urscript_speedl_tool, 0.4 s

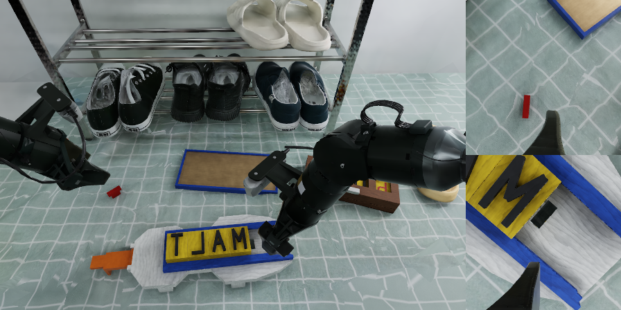R 89 447 253, -17 98 12, 67 3 74, 92. L -241 362 321, 40 82 41, 72 0 -69, 61. Camera 527, 0 72 69, 100 0 0

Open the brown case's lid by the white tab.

speedl(in_tool([-0.029, 0.048, -0.013, -0.21, 0.00, 0.40]), a=5) # right
rq_move(4) # right
speedl(in_tool([0.028, 0.127, 0.067, -0.25, 0.00, 0.35]), a=5) # left
rq_move(93) # left
